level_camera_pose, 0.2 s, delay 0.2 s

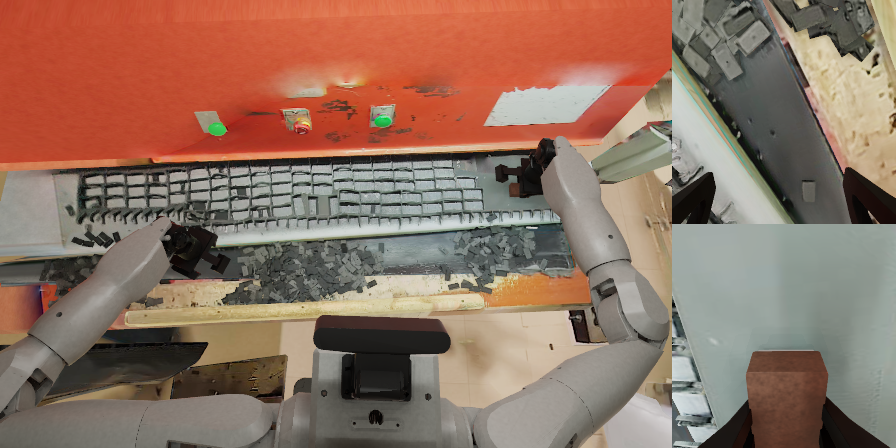R 537 1222 602, -1 100 -1, 7 1 100, 35. L -349 1184 382, 13 99 5, -43 10 -90, 79. Camera 1351, 0 93 38, 100 0 0
R634806401499600499507501600035 L413796346513599505457510410079

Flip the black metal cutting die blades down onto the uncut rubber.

R635806401499600500507500600000 L389802344501600501462502407080
